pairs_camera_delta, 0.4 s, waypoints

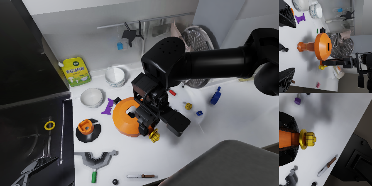R 39 144 606, 6 61 79, -71 58 -40, 30. L -228 238 494, 69 -41 60, 70 60 -39, 92. Camera 766, 0 -56 -83

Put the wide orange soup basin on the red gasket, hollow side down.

R: position x=+0 y=+9 z=+12 rotation rx=+0.4 ry=+0.2 rz=+0.4 grip=-30 | L: position x=+0 y=+0 z=+0
